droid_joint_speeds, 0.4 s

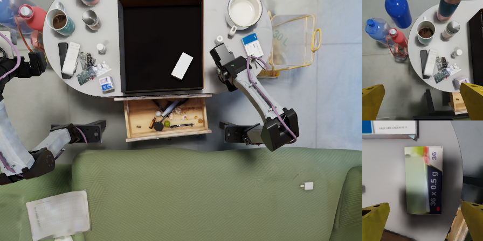R joints 30 98 67 -62 19 97, 273 -280 73, 12 -30 -95, -92 -40 1, 94. L joints 13 77 98 -82 6 11, 279 428 308, 48 0 -87, 1 -100 0, 94. Camera 151 2 1101, -8 -7 -99, 1 -100 7

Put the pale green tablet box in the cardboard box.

[-0.01, 0.01, 0.00, 0.00, -0.01, -0.01, 0.00, 0.00, 0.00, 0.00, 0.00, 0.00, 0.00, 0.00]
